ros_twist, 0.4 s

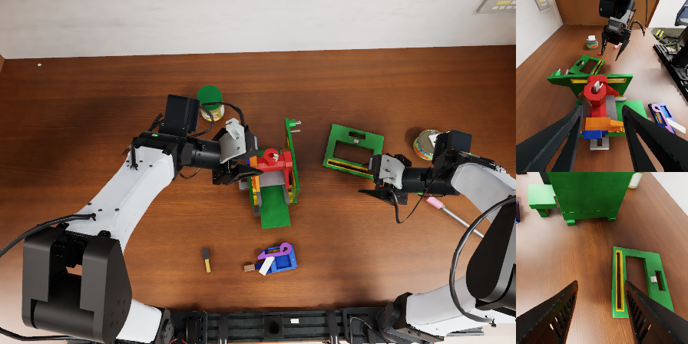R 321 -230 64, 29 68 -67, 96 -24 17, 61. L 334 33 159, 6 -86 -51, -100 -7 1, 51. Camera 67 31 785, 36 0 -93, -2 -100 -1

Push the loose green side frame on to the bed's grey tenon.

right_twist: {linear: {x: 0.054, y: -0.043, z: -0.009}, angular: {x: 0.03, y: 0.26, z: -0.09}}
right_gripper: {position: 0.062}
left_twist: {linear: {x: 0.000, y: 0.000, z: -0.001}, angular: {x: 0.00, y: 0.01, z: 0.00}}
left_gripper: {position: 0.051}
